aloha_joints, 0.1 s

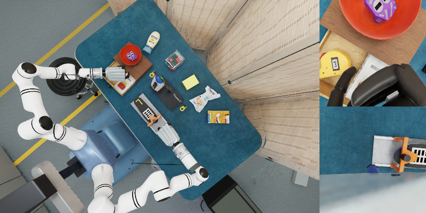R joints 79 -77 -57 -38 -97 105 36, 395 -162 223, -17 3 -98, -10 99 5, 21, tips -30 84 133, -35 120 133, -30 80 72, -46 83 66, -64 89 60. L joints -21 -70 -22 -84 115 44 35, 418 299 132, 24 5 -97, 61 -79 11, 56, tips 35 66 137, 39 136 135, 32 81 71, 49 85 65, 65 90 57. Camera 438 -59 1235, 2 3 -100, 78 -63 -1
[-0.374, -1.218, -0.392, -1.473, 2.010, 0.766, 0.612, 0.58, 0.035, 0.066, 0.137, 0.039, 0.136, 0.135, 0.032, 0.081, 0.071, 0.049, 0.085, 0.065, 0.065, 0.090, 0.057, 1.383, -1.348, -0.998, -0.667, -1.691, 1.826, 0.621, 0.22, -0.030, 0.084, 0.133, -0.035, 0.120, 0.133, -0.030, 0.080, 0.072, -0.046, 0.083, 0.066, -0.064, 0.089, 0.060]

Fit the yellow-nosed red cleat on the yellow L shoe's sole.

[-0.377, -1.264, -0.308, -1.368, 2.176, 0.907, 0.615, 0.66, 0.035, 0.067, 0.137, 0.039, 0.136, 0.135, 0.032, 0.081, 0.071, 0.049, 0.085, 0.065, 0.065, 0.090, 0.057, 1.383, -1.348, -0.998, -0.667, -1.691, 1.826, 0.621, 0.00, -0.030, 0.084, 0.133, -0.035, 0.119, 0.133, -0.029, 0.080, 0.072, -0.046, 0.083, 0.066, -0.064, 0.089, 0.060]
